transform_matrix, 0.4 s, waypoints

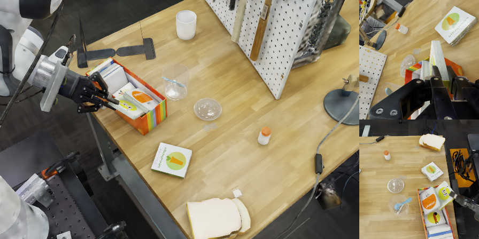R 371 172 137, 60 -67 -45, -66 -9 -74, 13. Camera 147 -454 944, 35 47 -81, 81 -59 0
matrix: -0.453 -0.662 0.597 0.371 -0.740 -0.094 -0.666 0.172 0.497 -0.743 -0.448 0.137; gripper: 0.013

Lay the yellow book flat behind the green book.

matrix: -0.479 -0.641 0.600 0.337 -0.727 -0.093 -0.681 0.144 0.492 -0.762 -0.421 0.186; gripper: 0.000
